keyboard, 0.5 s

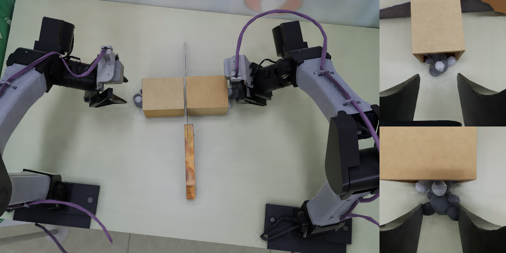R 125 943 279, -73 68 -4, -4 2 100, 44. L -155 875 265, 85 53 -3, -2 -3 -100, 49. Camera 978, 0 98 20, 100 0 0

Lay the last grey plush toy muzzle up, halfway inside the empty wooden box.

R> a13 f1 x16
